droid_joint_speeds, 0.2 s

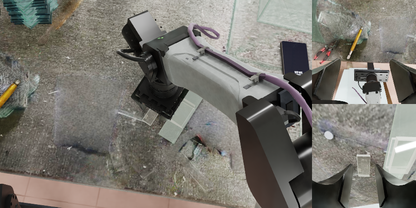R joints 38 109 71 -47 9 63, 266 -13 15, 16 -7 -98, -42 -91 -1, 39. L joints 12 86 110 -88 4 10, 272 278 296, 43 1 -90, 1 -100 -1, 87. Camera 1 2 699, 38 -2 -93, 13 -99 8

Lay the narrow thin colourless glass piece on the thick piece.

[0.00, 0.00, 0.00, -0.01, 0.00, -0.01, 0.88, 0.00, 0.00, 0.00, 0.00, 0.00, 0.00, 0.00]
